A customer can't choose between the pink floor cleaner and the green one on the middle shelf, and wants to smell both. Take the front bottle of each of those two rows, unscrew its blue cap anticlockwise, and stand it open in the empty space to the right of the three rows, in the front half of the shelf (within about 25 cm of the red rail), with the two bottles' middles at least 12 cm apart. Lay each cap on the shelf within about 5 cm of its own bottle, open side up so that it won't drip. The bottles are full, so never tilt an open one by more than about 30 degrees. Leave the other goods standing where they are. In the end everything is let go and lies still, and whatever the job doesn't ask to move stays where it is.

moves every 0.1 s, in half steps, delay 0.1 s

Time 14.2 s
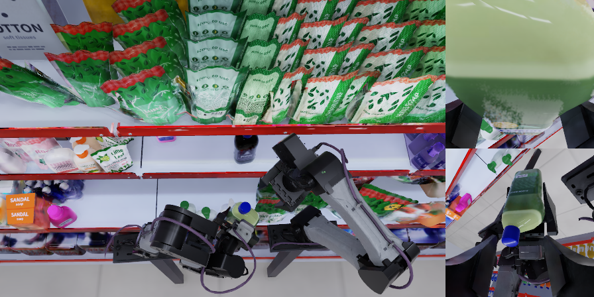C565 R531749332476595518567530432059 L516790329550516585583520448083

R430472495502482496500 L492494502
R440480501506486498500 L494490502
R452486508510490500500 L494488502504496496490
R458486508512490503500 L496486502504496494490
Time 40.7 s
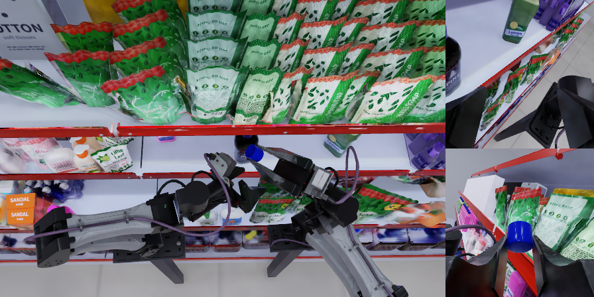C565 R518687335425436517547467582030 L521738340581510558557463427086

R500504504 L476472455486514491500
R500506504 L474454453487516487500
R500506506 L469436448487516483500
R500506506 L476448455489516485500
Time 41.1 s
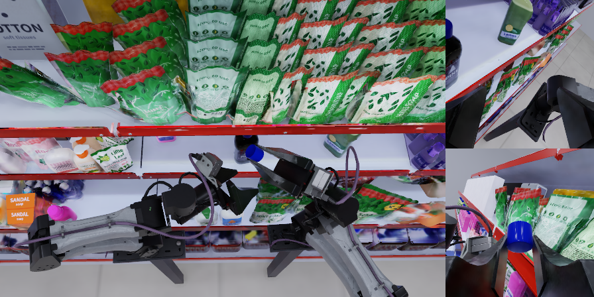C565 R518687335425436517547467582030 L515731336581506558554455429086

R500506504 L480452457485516489487
R500506506 L484452459482516491487
R500506506 L482440455481516489492
R500506506 L488454459485516489500
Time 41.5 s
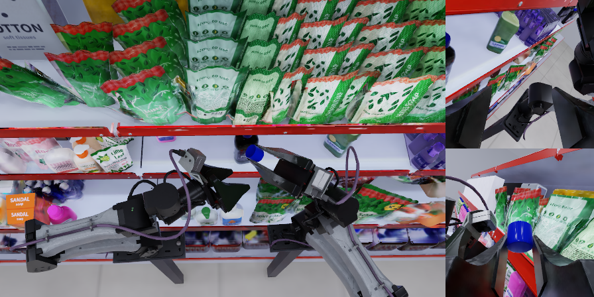C565 R518687335425436517547467582030 L511719333582500557548446431074

R500506506 L494452466484514491500
R498506506 L499452472482512493500
R498506506 L503430470482512491500
R498506506 L507446472484514493500
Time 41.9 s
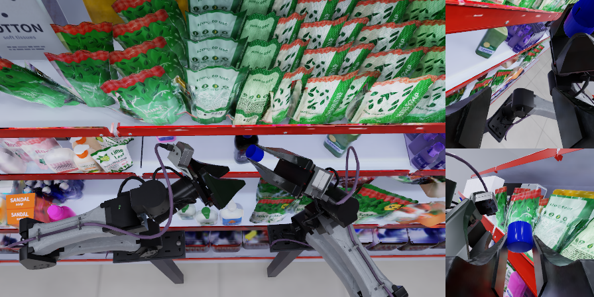C565 R518687335425435516547467582030 L508707332582496557543437435074

R500506508 L519456485486510499500
R500506508 L528460495486506503500
R500506508 L536454500486504503500
R498506506 L547474514488500509500
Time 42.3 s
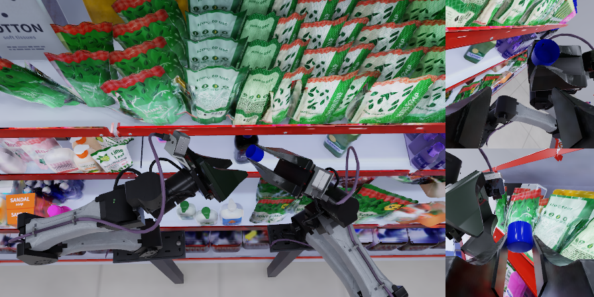C565 R518687335425435516547467582030 L510693332581496559540431440074

R498506506 L555500525491498516500
R498506506 L559522525493500520500
R500506508 L557534519493504522500
R500506508 L536524502495508516500
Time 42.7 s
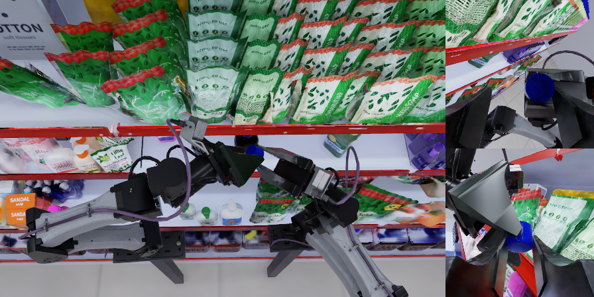C565 R518687335425435517547467582030 L519693339576504564549431446074

R500506506 L514498491498510504500
R498506504 L501488484500510498500
R498506504 L497478484502510494500
R500506506 L497474486502508492500
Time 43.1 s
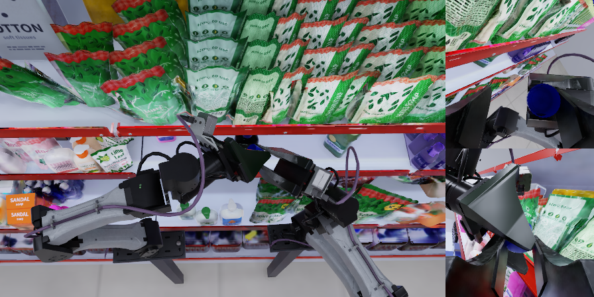C565 R518687335426435517547467582030 L520693340576506565551432447074

R500506506 L499472488502508492500
R498506504 L497468488502508490500
R498506504 L497462488505508488500
R498506504 L495460488505508488500
R498506504 L493454488505508486500
R498506502 L495456490505508486500
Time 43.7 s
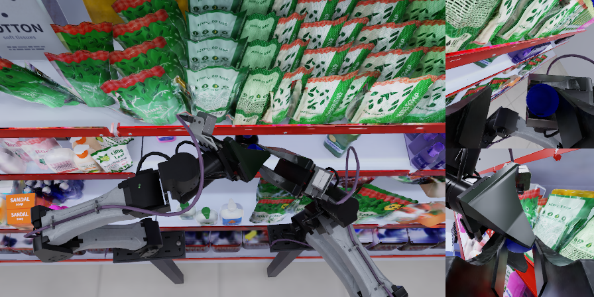C565 R518687335426435517548467582030 L520692340575506566551432447074

R498508502 L495460488505508486500
R498506504 L501474484504510490500
R498506502 L503480482502512492500
R496508504 L503482480502512492500
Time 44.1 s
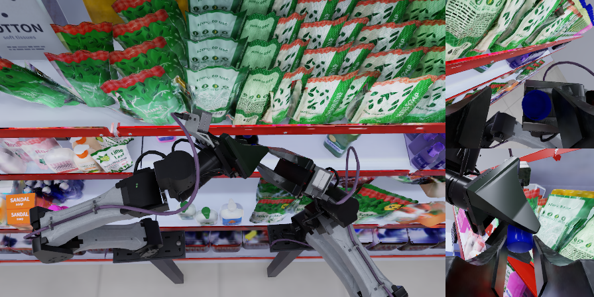C565 R518687335426435517548467581030 L519689341574503567550431448074

R498508504 L503482480502512492500
R498508504 L503482480502512494500
R498508504 L503482480502512494500
R496508502 L503482478502512494500
R496508504 L503484478502514494500
